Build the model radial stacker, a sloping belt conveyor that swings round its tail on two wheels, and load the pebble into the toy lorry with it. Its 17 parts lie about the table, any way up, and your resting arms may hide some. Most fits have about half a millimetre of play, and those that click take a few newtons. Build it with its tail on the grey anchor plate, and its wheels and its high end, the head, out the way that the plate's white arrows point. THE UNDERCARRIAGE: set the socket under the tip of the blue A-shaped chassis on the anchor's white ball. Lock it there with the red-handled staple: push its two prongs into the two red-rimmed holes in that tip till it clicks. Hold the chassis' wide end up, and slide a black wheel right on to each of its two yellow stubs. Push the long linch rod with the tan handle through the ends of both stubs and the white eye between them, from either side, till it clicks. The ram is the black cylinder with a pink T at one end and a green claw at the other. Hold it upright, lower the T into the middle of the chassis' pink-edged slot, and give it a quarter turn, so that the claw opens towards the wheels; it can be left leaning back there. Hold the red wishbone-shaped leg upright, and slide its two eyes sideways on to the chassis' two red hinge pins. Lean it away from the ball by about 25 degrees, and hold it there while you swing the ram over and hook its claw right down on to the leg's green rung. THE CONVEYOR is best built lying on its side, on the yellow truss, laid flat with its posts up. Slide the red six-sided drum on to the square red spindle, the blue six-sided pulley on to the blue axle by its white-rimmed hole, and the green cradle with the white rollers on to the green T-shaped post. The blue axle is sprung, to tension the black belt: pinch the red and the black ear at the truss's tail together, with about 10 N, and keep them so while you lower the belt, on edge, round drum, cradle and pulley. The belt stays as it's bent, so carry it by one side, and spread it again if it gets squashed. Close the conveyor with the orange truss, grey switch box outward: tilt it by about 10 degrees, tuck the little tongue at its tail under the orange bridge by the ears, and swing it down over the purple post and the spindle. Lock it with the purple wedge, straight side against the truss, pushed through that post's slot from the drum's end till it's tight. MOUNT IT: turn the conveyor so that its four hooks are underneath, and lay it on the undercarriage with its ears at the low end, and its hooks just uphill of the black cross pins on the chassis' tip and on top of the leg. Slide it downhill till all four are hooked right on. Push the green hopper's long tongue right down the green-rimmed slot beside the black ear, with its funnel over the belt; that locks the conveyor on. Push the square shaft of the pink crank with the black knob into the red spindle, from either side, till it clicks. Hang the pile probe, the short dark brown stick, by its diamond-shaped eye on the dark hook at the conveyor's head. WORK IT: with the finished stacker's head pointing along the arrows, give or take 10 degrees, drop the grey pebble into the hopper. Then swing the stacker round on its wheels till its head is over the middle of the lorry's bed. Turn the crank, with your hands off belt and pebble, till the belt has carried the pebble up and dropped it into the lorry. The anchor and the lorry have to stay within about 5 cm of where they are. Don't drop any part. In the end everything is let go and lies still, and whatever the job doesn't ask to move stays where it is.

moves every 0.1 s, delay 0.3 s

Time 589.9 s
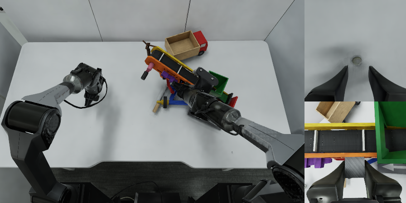C566 R528678339492580559583538459030 L439702348485597521525484595038

L495514501
L496513500
L496512500
L496512500
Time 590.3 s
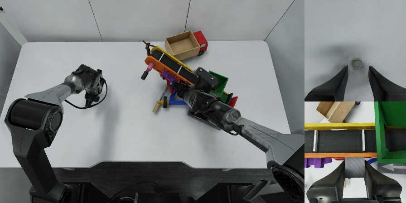C566 R528678339492580559583538459030 L438705348485597521525483595038

L496510499499499501492
L496508499499499501492
L497506499499499501495
L497506499
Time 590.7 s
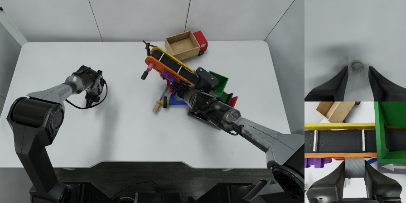C566 R528678339492580559583538459030 L438707349485597521525483595036

L497506499
L497506498
L498504499499500501470
L498502499499500500470
